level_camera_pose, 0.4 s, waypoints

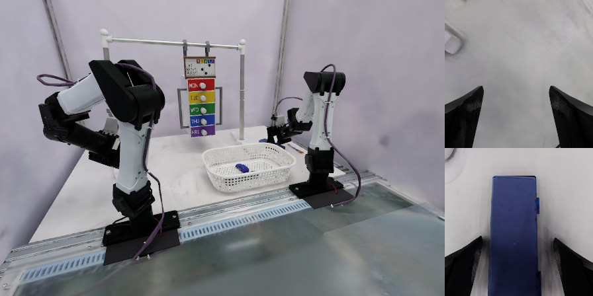R 277 437 1048, -48 51 71, 83 0 55, 81. L -350 334 619, 33 67 66, 90 -1 -44, 74. Camera 456, 0 40 91, 100 0 0
R569609512452551571583500555081 L413583405533567566590499456074

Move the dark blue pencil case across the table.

R569609512452551571583501556078 L413583405533567566590499456075
